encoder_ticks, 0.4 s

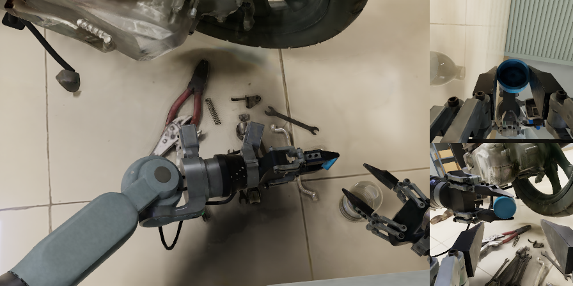R joints -100 59 28 86 38 34 -48, 292 -195 244, 73 68 -5, 66 -73 -17, 59. L joints 46 -61 32 -79 -111 35 19, 331 -153 245, 9 -99 -14, 14 -13 98, 30. Camera 101 58 1202, 28 -3 -96, -10 -100 0
913,2714,2367,3022,2481,2437,1505,59,2567,1356,2409,1151,786,2443,2262,30

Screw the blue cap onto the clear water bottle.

935,2749,2384,2997,2491,2440,1447,56,2535,1371,2460,1151,758,2417,2277,0
